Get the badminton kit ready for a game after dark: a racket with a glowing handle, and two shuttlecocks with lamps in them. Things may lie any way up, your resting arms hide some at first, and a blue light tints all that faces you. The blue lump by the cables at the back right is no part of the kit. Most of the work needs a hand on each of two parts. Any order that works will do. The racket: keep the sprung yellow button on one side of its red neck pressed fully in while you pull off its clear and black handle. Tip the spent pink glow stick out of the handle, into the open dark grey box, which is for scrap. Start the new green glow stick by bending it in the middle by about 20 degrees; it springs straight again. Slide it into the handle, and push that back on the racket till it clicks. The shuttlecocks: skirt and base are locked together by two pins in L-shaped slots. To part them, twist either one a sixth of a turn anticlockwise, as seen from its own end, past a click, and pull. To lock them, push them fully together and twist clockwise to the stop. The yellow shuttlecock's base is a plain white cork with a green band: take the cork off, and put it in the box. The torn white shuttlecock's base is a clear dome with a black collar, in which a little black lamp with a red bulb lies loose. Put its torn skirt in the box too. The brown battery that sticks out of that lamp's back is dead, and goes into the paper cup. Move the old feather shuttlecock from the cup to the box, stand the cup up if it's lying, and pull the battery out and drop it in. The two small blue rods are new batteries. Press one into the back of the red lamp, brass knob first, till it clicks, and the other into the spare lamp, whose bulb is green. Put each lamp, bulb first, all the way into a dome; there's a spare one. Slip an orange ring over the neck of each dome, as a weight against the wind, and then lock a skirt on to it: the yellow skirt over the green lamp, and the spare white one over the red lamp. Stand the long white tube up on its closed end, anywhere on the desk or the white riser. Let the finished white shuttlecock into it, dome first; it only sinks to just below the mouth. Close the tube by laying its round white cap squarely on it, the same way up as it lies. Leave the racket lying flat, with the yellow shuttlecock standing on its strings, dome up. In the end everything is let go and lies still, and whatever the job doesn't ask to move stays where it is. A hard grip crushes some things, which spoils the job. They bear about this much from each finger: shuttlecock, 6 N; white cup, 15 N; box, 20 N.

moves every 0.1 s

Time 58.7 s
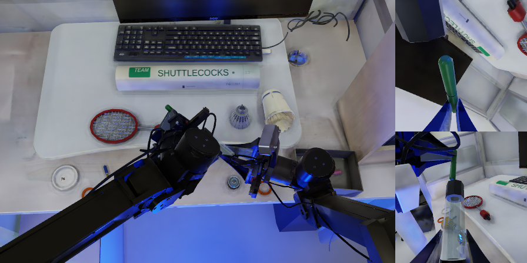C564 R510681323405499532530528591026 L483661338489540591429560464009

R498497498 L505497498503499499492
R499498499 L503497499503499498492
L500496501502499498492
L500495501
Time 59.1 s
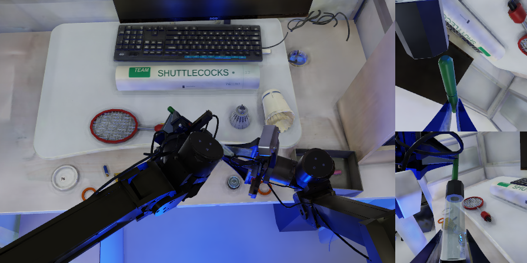C564 R510681323405498532530527592026 L484662337489539591428560465009

L500495501
L500495501
L500494501
L500494501
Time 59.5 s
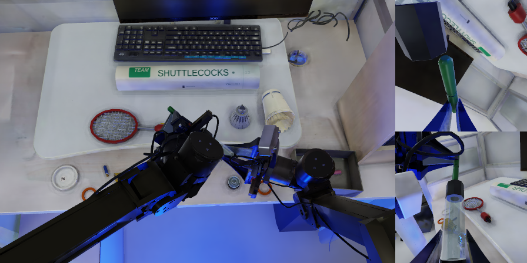C564 R510680323405497532530526592026 L484662337489539591428560465009

L500495501
L500495501
L501495501
L500494501
L500494501
L500495501
L500495501
L500494501
L500494501
L500495501
L500495501
L500495501
L500495501
L500494501
L500495500
L500496500
L500496500
L500496500
L500496500
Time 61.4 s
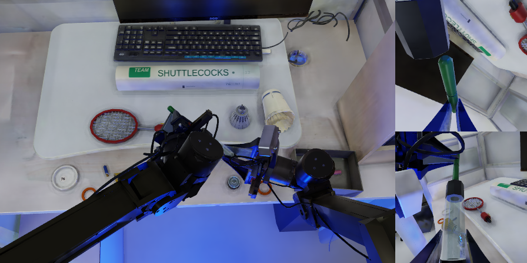C564 R510680323405497531530526592026 L484661337488539591429561465009

L500497500
L501497500
L501498500
hold
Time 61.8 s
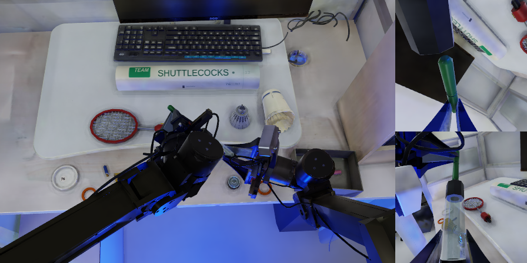C564 R510680323405497531530526592026 L484661338489538592429562465009

hold
hold
L501500500503502498492
L501499500506504497492
L503499499510507496492
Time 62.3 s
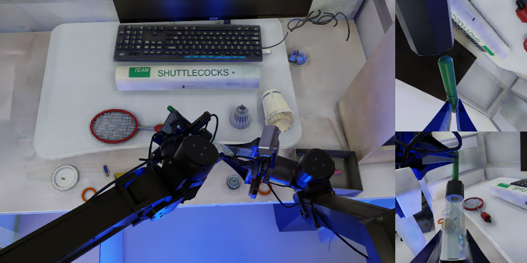C564 R510680323405497531530526592026 L484661337492534594430565470009

L506498499513509494492
L506497500512509494492
L506495501510507495493
L503496501506504498493
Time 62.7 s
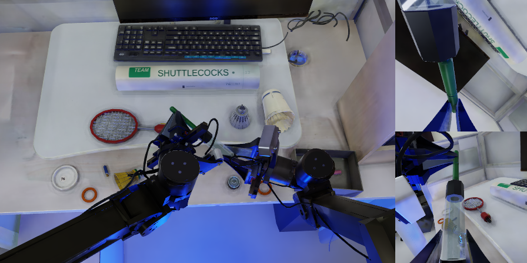C564 R510680323405497531530526592026 L485661337501521598433572485009

L502498500502503500493
hold
hold
L501503501
